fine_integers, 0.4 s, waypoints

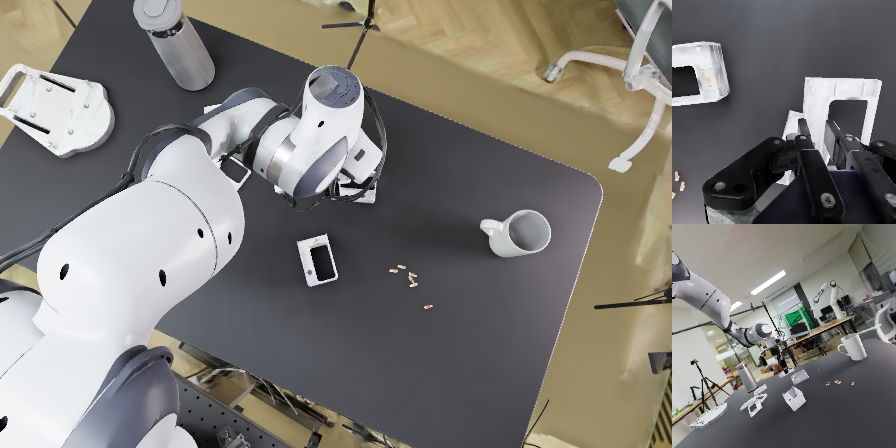R 634 -19 91, -6 2 -100, 82 58 -4, 21. Camera 400 -163 964, 18 9 -98, 47 -88 0
63450,-1853,9098,-14142,-27317,227,2063

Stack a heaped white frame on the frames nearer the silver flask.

64322,-6176,8478,-16313,-26586,-13,29
